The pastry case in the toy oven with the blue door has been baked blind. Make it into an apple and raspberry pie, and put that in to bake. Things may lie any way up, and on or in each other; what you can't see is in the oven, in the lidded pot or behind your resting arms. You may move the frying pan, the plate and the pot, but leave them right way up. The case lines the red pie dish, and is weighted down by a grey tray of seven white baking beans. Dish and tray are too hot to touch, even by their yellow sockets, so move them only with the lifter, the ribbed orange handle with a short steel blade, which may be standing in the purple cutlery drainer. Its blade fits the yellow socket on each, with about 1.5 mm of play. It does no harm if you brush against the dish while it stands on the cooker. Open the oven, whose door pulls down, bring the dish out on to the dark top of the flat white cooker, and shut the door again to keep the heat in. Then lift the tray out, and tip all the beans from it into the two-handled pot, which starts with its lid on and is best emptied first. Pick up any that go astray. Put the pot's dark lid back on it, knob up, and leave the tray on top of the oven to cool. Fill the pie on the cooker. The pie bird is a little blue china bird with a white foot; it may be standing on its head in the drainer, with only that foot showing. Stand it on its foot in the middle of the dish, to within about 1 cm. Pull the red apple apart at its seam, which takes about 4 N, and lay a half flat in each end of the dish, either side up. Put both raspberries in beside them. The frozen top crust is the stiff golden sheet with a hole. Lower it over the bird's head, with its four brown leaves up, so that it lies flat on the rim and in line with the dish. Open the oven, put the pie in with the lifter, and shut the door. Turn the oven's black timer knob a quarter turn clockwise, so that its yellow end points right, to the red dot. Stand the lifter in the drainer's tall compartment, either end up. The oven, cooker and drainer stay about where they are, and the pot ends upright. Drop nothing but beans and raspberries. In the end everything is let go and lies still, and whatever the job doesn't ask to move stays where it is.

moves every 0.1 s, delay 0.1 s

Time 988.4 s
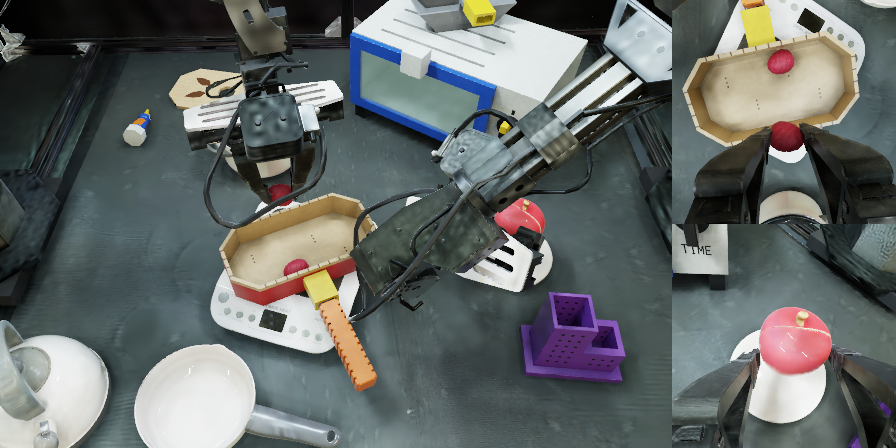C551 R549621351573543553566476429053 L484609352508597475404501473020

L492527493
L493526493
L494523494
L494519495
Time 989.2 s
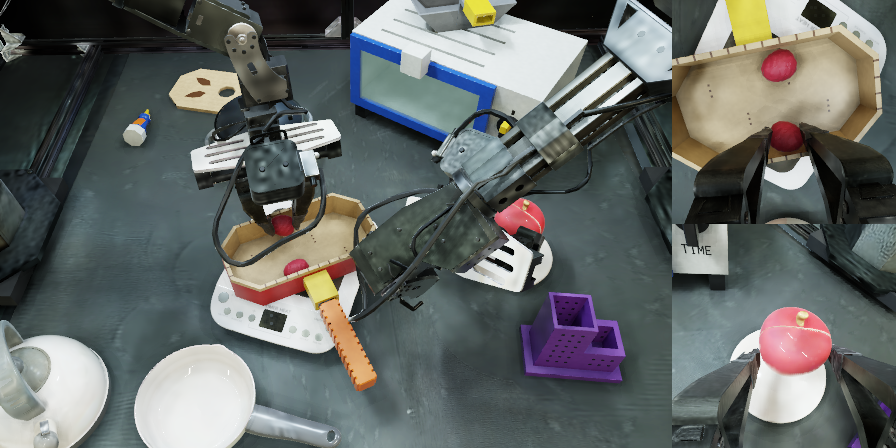C551 R549621351573543553566476429053 L483620351508597475404501472020

L495504497
L495504497
L495504497
L496502498500501502514
L498501499500501501509
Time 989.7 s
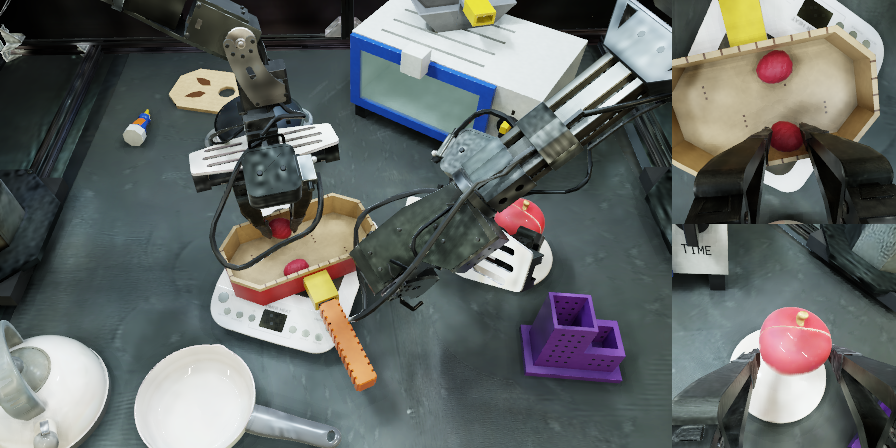C551 R549621351573543553566476429053 L482621350507597475404500472022

L499501499500501501505
hold
hold
hold
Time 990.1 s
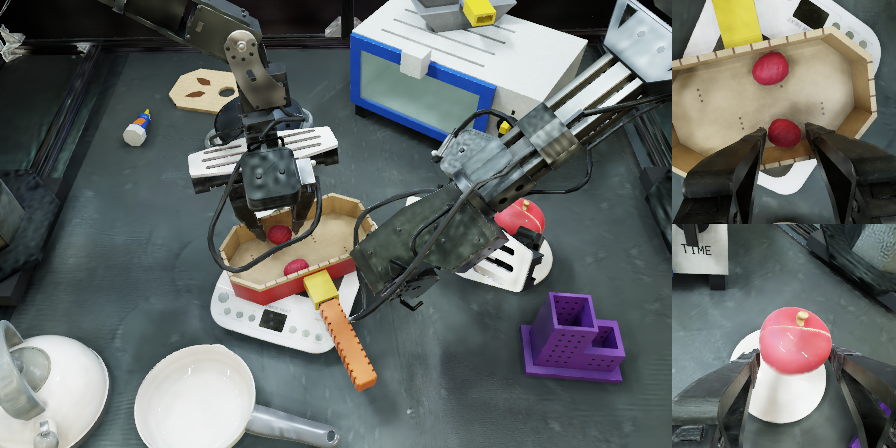C551 R549621351573543553566476429053 L482622350506597475404499473029

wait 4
R494493501502495499490 L501488500
R488485501505489497490 L501477500
R481478501507483497490 L501463501499499500500
R476476499508479497490 L502454500497497500500
R475477499509478497490 L501464502492492503500
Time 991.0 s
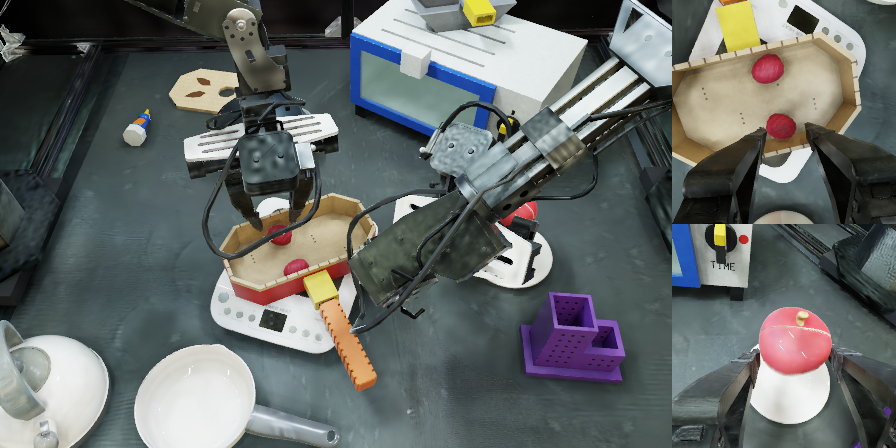C551 R546615353567538564574477436053 L481615349504597474403497474029

R473478500510478498490 L501476503487487505500
R472480500510478499490 L501483507484484506534
R471482500510478499490 L503486508483484507534
R470483499511478499490 L503487507483485507522
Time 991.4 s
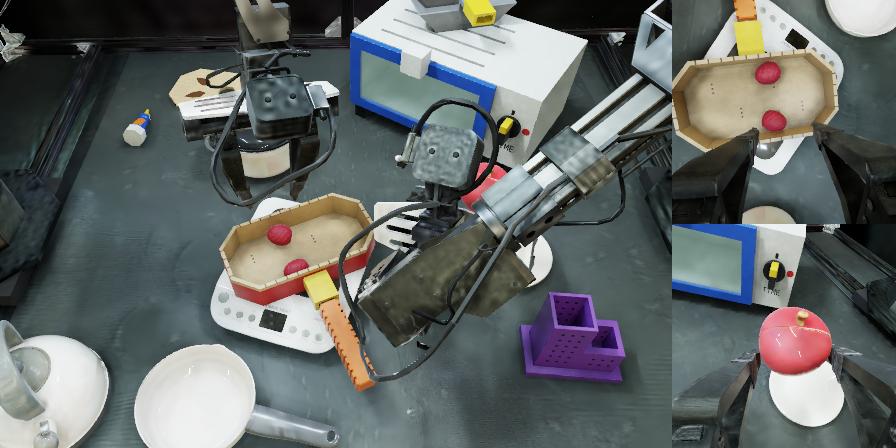C551 R537607353549529582587481455053 L481607350502592461408487464050

R468484499511478500490 L504485507482485506505
R467485498510477501490 L506482509482485505500
R466487499510477501490 L507480511481485504500
R465487498510477502490 L510478512481485503500
